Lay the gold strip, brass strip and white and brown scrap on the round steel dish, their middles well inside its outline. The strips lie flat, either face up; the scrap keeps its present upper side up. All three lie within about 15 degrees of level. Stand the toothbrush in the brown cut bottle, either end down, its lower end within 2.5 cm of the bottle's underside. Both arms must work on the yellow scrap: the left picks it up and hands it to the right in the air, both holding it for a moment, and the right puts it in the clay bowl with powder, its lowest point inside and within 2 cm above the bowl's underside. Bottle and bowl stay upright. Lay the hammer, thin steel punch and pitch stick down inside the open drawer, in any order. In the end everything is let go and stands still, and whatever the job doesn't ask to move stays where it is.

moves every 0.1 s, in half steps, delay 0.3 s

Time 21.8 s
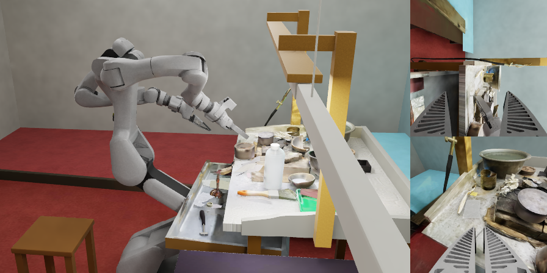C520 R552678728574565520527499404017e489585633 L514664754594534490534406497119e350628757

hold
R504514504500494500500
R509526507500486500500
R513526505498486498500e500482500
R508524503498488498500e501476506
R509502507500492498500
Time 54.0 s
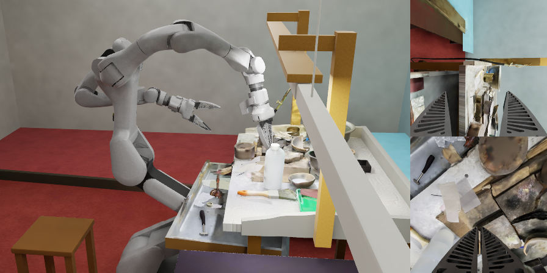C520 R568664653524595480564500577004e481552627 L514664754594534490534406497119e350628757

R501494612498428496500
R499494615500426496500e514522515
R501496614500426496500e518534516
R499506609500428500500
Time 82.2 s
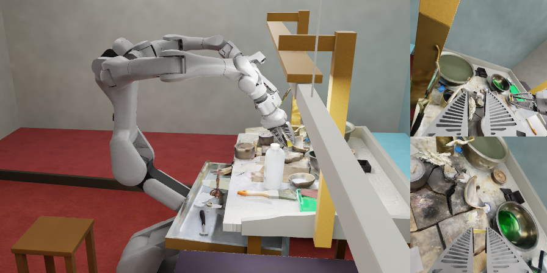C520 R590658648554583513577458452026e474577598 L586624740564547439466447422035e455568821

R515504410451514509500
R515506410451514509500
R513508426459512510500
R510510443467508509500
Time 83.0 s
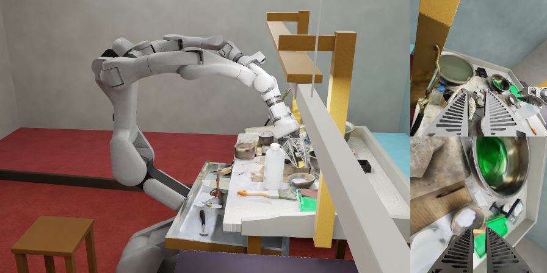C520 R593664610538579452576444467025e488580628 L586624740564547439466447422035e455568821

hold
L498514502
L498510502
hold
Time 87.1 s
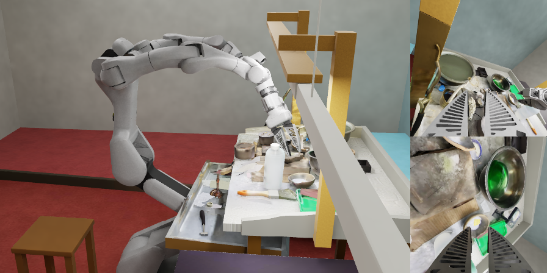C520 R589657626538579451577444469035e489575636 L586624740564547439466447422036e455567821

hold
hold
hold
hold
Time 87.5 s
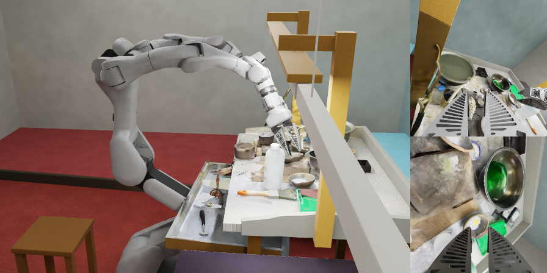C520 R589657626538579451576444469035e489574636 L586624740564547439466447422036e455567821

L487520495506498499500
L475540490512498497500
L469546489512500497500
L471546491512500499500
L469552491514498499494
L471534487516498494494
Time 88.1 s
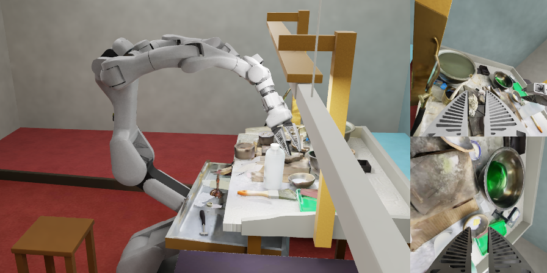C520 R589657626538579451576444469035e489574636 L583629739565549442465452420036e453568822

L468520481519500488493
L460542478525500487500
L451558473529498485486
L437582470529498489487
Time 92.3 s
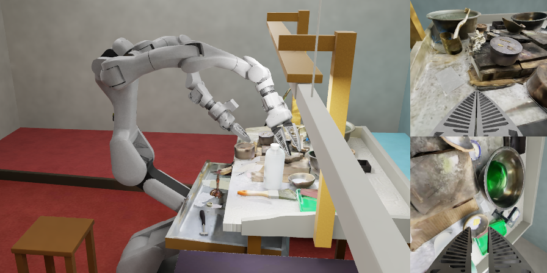C520 R589657626538579451576444469035e489574636 L555683728573564476469499405000e475572809

L498456500
L502480498
hold
hold
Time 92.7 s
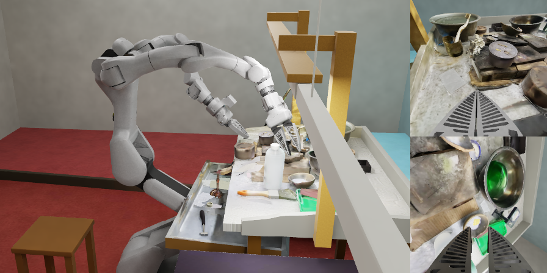C520 R589657626538579451576444469035e489574636 L553678729573564476469500405000e471570812

hold
L465500495502502504500
L435500490503502508500
L406500483503502512500
L385502479504502516500
L385528473506504520500
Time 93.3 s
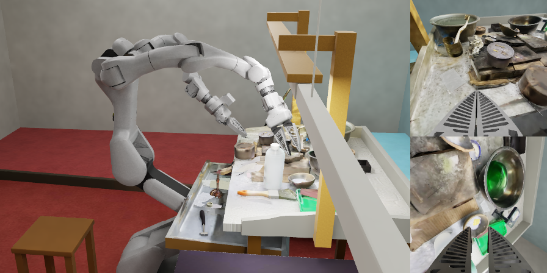C520 R589657626538579451576444469035e489574636 L549677728571566476468500405000e469569814

L395552472508504523500
L429594473509504525500
L461620476508504523500
L492636483508502521500
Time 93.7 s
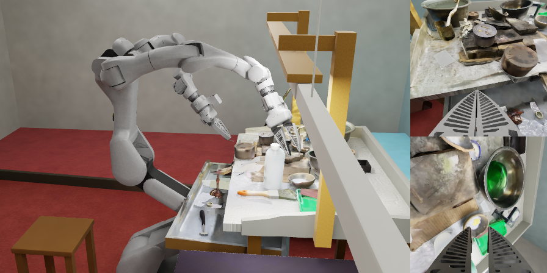C520 R589657626538579451576444469035e489574636 L528680725563575478467500405000e469570813

L509636485506502520500
L519630488506504518500
L519626488506504518500
L511598493505502514500
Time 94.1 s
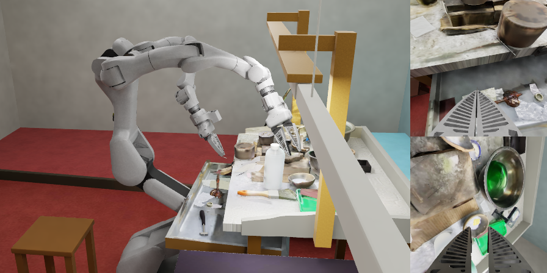C520 R589657626538579451576444469035e489574636 L523702720551584481466500406000e485574800

L504574496505502508500
L500552496
L498544498
L500524498
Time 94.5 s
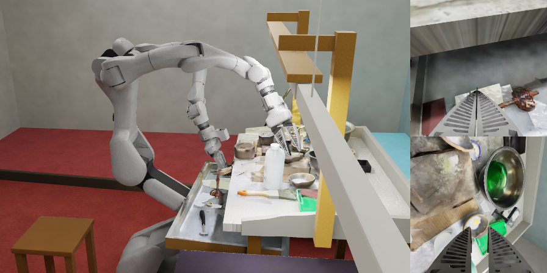C520 R589657626538579451576444469035e489574636 L527723719542589484465499406000e493582789

L504508496
L505498493
L506498495
L506498495
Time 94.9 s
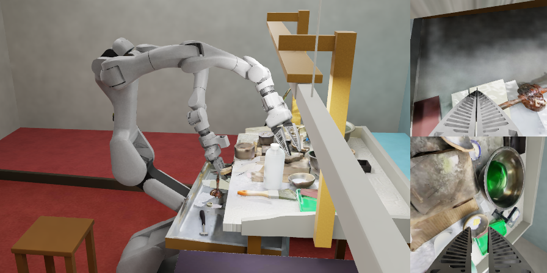C520 R589657626538579451576444469035e489574636 L526730719540590485465500406000e495587785

L506498495
L504498498
hold
hold
hold
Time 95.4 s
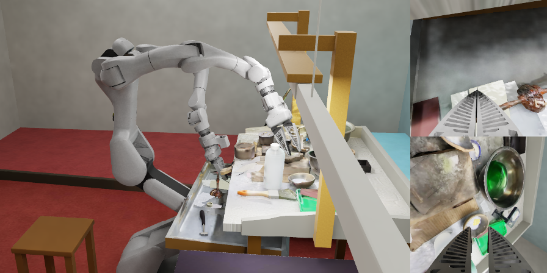C520 R589657626538579451576444469035e489574636 L527730718541590484465500406000e495587785

L500500500500500500514
L500500500500500500513
L500500500500500500511
hold
hold
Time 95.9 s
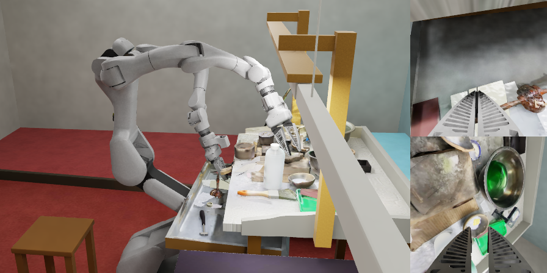C520 R589657626538579451576444469035e489574636 L527730718541590484464500407007e495587785

hold
L500476500
L500452500
L488426503
L478412504
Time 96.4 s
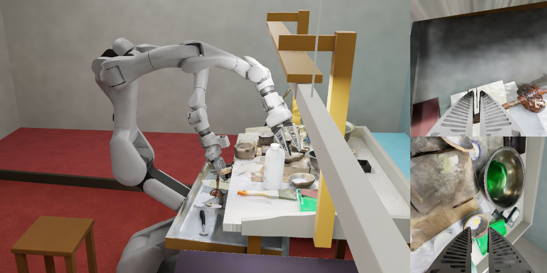C520 R589657626538579451576444469035e489574636 L527729718541590484464500407012e495586786

L475426507
L477444508
L483472508e492470505
L490492505e500482496
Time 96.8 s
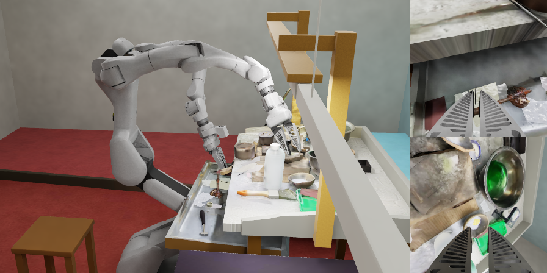C520 R589657626538579451576444469035e489574636 L525715717542589483464499407012e492578790

hold
L494500501
L494500503
L494502503
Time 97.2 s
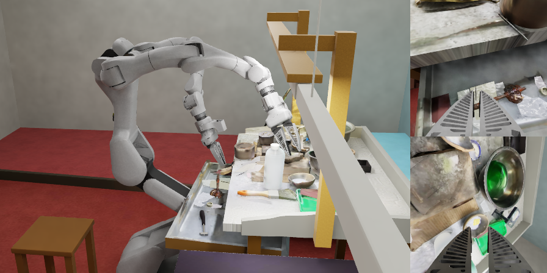C520 R589657626538579451576444469035e489574636 L523710718542589484464500407012e490573792

L496502502
L496502500
hold
hold
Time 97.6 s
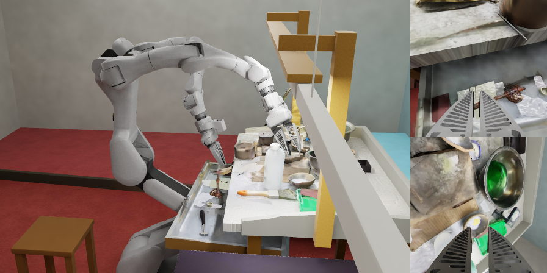C520 R589657626538579451576444469035e489574636 L523710718541590484464500407012e490573792

hold
hold
hold
hold
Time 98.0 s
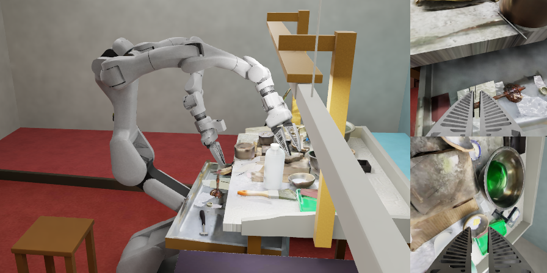C520 R589657626538579451576444469035e489574636 L522710718541590484464500407012e490573792

hold
hold
hold
hold
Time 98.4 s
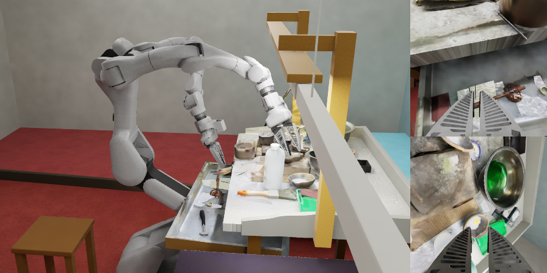C520 R589657626538579451576444469035e489574636 L522710718541590484464500407012e490573792

hold
hold
hold
hold
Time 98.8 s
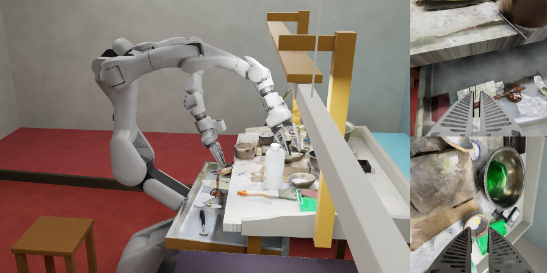C520 R589657626538579451576444469035e489574636 L522710718541590484464500407012e490573792

done
